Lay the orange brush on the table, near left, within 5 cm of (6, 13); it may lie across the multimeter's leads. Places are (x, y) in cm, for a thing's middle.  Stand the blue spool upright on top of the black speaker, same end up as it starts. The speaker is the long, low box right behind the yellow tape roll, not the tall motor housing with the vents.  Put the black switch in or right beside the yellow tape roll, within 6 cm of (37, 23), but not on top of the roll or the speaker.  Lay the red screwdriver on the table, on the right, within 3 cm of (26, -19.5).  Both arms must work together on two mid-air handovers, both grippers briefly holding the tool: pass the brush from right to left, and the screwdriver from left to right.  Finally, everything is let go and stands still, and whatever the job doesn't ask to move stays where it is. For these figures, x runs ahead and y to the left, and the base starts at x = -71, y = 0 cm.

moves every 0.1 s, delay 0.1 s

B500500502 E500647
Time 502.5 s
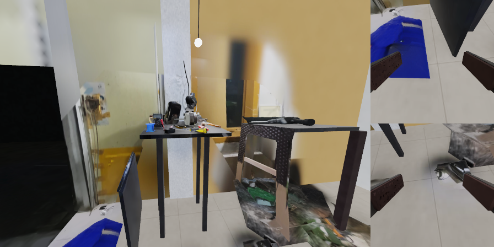C509 R599687379500568573600501500094e603645256 L393696368497566575600503502094e392647242 E500511

E500647
E500600
E500529
hold
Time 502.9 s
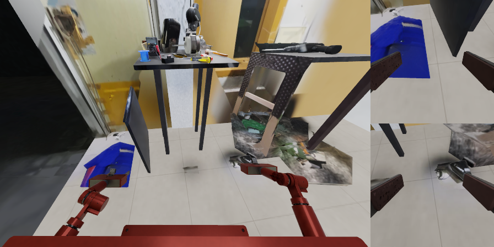C537 R600679378498568573600501501094e607636255 L394688364495566575600503504094e395639238 E500537

hold
R500493500e500493500 L500493500e500493500
R500486500e500486500 L500486500e500486500
R500483500e500483500 L500483500e500483500
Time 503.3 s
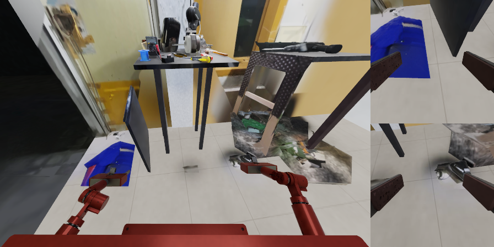C537 R600678378498569573600501501094e607636255 L394687364495566575600503504094e395638238 E500537

R500483500e500482500 L500483500e500483500
R500482500e500482500 L500482500e500482500
R500482500e500482500 L500482500e500482500
R500483500e500482500 L500482500e500483500
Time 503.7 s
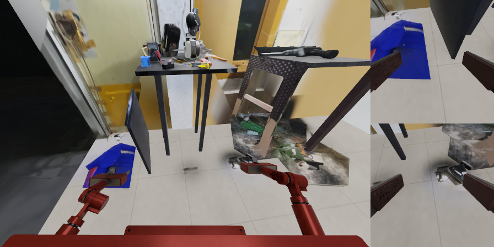C538 R600677375500568573600501500094e604635251 L394687364497566575600503502094e392637238 E500537

R500482500e500482500 L500483500e500483500
R500482500e500482500 L500483500e500482500
R500483500e500482500 L500482500e500482500
R500483500e500483500 L500482500e500483500
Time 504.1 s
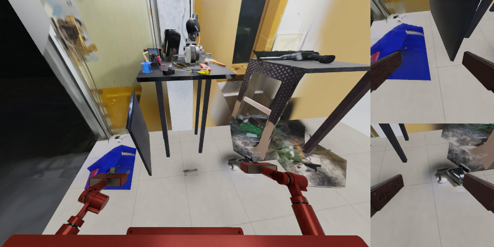C538 R606678375499568573600501500094e611637252 L399688363496566575600503503094e399639238 E500537

R500482500e500483500 L500482500e500483500
R500482500e500482500 L500483500e500482500
R500483500e500482500 L500483500e500482500
R500483500e500482500 L500482500e500483500
